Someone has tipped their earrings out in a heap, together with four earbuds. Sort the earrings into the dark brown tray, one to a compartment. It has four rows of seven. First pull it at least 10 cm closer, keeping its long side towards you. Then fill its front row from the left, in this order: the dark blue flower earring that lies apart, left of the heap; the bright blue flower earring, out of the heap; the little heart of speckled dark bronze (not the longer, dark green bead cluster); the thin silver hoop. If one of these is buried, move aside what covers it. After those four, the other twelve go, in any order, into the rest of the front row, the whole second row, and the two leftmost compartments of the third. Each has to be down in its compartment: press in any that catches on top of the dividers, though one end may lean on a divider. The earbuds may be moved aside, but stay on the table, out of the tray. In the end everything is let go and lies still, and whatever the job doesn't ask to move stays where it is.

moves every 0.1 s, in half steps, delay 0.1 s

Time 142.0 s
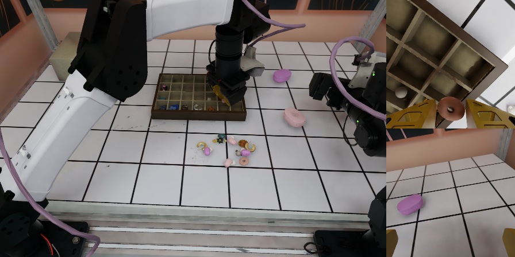C546 R592595379513525596598510484094 L520607375506600505557500418021

L496532508
L498528508
L503520512
L503518512
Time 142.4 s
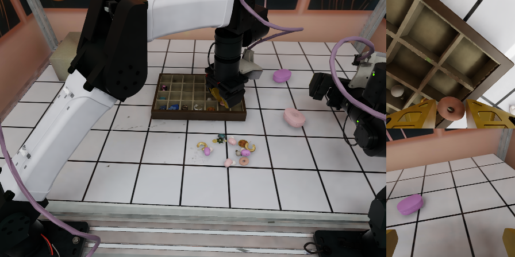C546 R592595379513525596598510484094 L519609375504600503558500419021

L503518512
L503518512
L502518510
L500518506
L500516502
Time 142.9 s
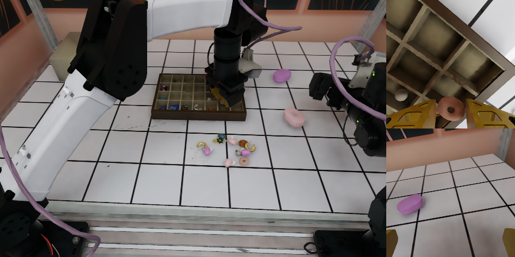C546 R592595379513525596598510484094 L520610376506600504559500419021

L500510498
hold
hold
L502496498
